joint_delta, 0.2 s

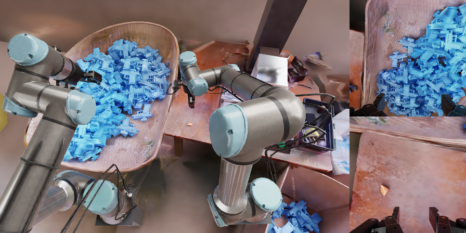R joints 104 -74 104 -118 -96 108, 500 -69 578, -1 -12 -99, 100 -6 0, 51. L joints 72 -126 111 -102 -83 -16, 376 357 889, 47 -2 -88, 2 100 -2, 87. Camera -160 9 1461, 54 2 -84, -1 -100 -3

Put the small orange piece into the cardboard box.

R549473579460493575493
